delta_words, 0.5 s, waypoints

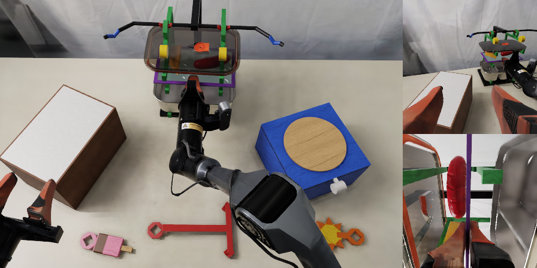R -14 682 545, 5 -1 100, -1 100 1, 4. L -273 529 214, 19 18 97, 98 2 -19, 59. Camera 849, 0 86 50, 100 0 0

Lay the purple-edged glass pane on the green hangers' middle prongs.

R right 1 down 15 tipaway 0 open 27 L right 0 tipaway 0 open 1
